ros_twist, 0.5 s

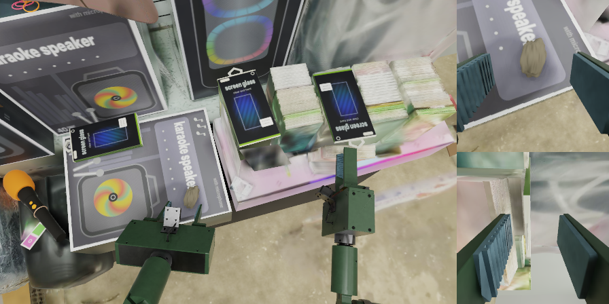R 663 -394 127, 92 -39 2, -2 1 100, 35. L 656 -55 67, 60 -27 -76, -36 -93 5, 59. Base. Camera 526 -115 713, 33 -9 -94, -26 -97 0

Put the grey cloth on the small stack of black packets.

right_twist: {linear: {x: 0.001, y: 0.001, z: 0.000}, angular: {x: 0.00, y: 0.00, z: 0.00}}
right_gripper: {position: 0.036}
left_twist: {linear: {x: 0.008, y: -0.006, z: -0.008}, angular: {x: 0.07, y: -0.06, z: 0.04}}
left_gripper: {position: 0.060}
cmd_vel: {linear: {x: 0.000, y: 0.000}, angular: {z: 0.000}}
